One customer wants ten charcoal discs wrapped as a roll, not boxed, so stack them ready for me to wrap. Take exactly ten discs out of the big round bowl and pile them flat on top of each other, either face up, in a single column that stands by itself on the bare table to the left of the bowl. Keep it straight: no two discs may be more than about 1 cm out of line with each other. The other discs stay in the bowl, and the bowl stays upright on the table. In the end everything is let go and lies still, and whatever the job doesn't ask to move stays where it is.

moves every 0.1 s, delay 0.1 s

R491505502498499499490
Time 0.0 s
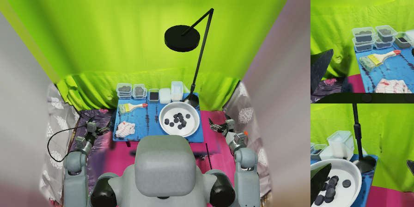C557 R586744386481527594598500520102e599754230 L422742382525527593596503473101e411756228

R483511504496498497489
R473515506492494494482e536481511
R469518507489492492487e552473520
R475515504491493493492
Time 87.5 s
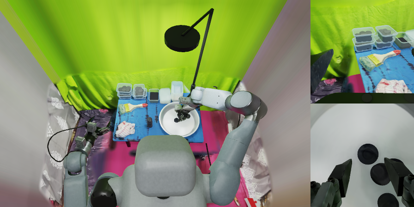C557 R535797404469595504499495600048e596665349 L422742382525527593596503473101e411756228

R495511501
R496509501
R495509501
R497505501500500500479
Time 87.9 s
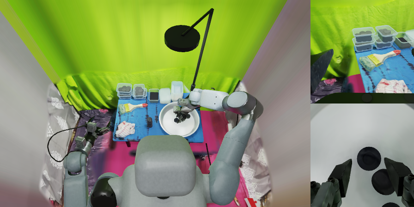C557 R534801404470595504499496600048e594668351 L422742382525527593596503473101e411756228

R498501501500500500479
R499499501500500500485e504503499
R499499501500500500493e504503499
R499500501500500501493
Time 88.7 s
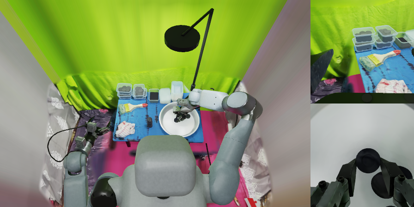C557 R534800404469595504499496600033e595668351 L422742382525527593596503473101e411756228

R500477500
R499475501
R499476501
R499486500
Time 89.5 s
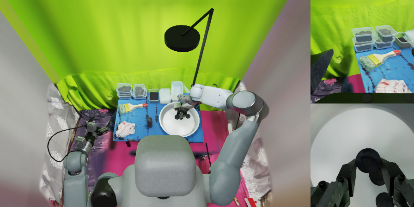C557 R533790405469595504499495600033e597663348 L422742382525527593596503473101e411756228

hold
hold
R492496498
R483491497
R472486496
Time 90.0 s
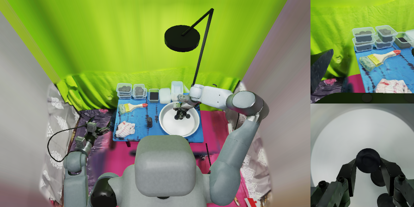C557 R531789403470595503499496600033e596662348 L422742382525527593596503473101e411756228

R466484496
R466485496
R466485496e492498503
R466485496e492499504
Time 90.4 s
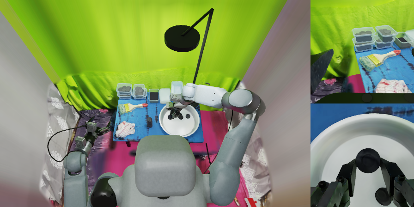C557 R519784401470595504499496600033e592660349 L422742382525527593596503473101e411756228

R463486495
R475491495
R476491496
R471490497
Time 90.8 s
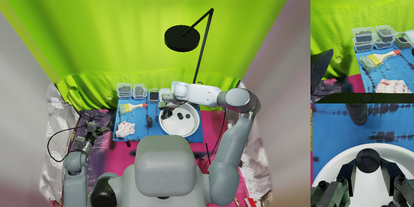C557 R508780399470595504499496600033e588659351 L422742382525527593596503473101e411756228

R462487495
R476491497
R480494498
R480496499e482493503
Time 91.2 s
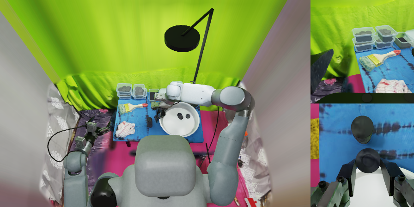C557 R497776397470595504499496600033e582658352 L422742382525527593596503473101e411756228

R476496497e479492503
R483496500
R488497501
R489497501
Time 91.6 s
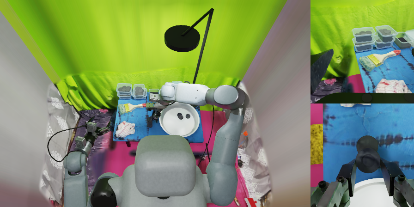C557 R489775395469595503499496600033e576656353 L422742382525527593596503473101e411756228

R492501501
R494504501
R495506501e492499502
R495506501e491498501
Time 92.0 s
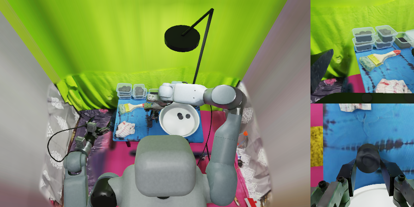C557 R486776395469595503499496600033e574656354 L422742382525527593596503473101e411756228

R497506501
R499503502
R499501501501500500516
R499500502501501500516
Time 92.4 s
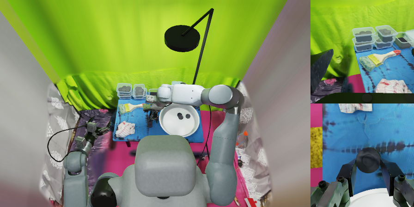C557 R486778395469595504499495600036e572656354 L422742382525527593596503473101e411756228

R500500501500500500512
hold
hold
hold
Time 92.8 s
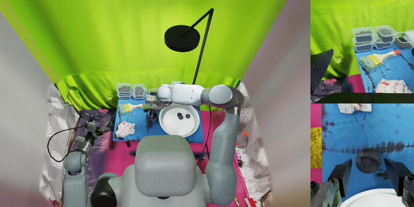C557 R486778395469595504499496600048e572656354 L422742382525527593596503473101e411756228

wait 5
R503491500
R506483500
R519473501
R531468500
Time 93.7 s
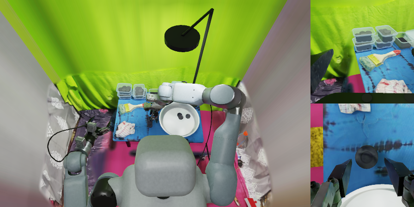C557 R489772395469595504498496600048e575653352 L422742382525527593596503473101e411756228

R531472500
R524479499
R511490497
R504496499
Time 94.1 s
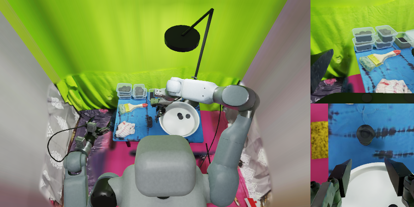C557 R499763396469595504499495600048e582648347 L422742382525527593596503473101e411756228

hold
hold
hold
hold
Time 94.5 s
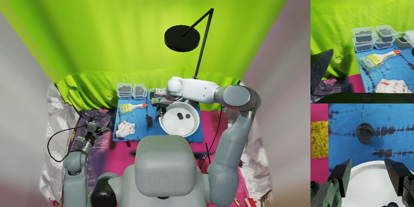C557 R499763396469595504499495600048e582647346 L422742382525527593596503473101e411756228

hold
hold
hold
hold
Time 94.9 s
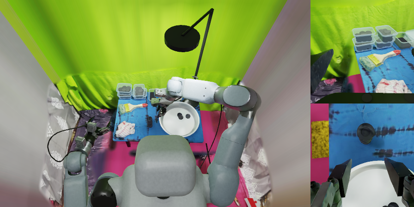C557 R499763396469595504499495600048e582647346 L422742382525527593596503473101e411756228

hold
hold
hold
hold
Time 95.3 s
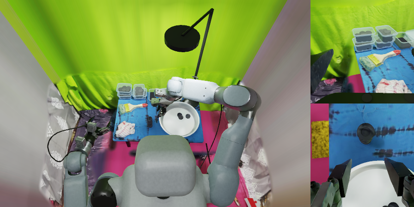C557 R499763396469595504499495600048e582647346 L422742382525527593596503473101e411756228

done
